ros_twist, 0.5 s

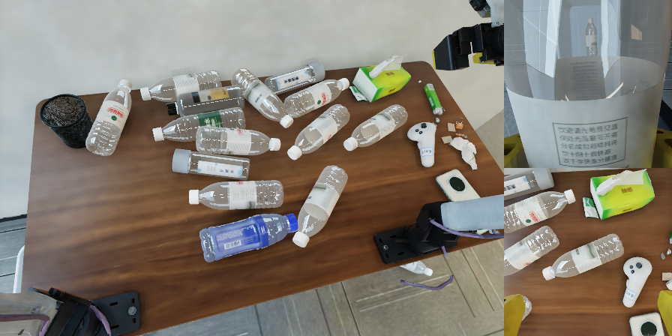R 274 -406 302, 47 1 -88, 0 -100 -1, 94. L 156 602 72, 7 3 -100, 0 -100 -3, 61. Camera -59 136 671, 42 -21 -88, -24 -96 12

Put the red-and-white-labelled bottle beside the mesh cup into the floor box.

right_twist: {linear: {x: 0.000, y: 0.000, z: 0.000}, angular: {x: 0.00, y: 0.00, z: 0.00}}
right_gripper: {position: 0.094}
left_twist: {linear: {x: -0.006, y: 0.005, z: -0.002}, angular: {x: 0.01, y: -0.01, z: 0.01}}
left_gripper: {position: 0.094}
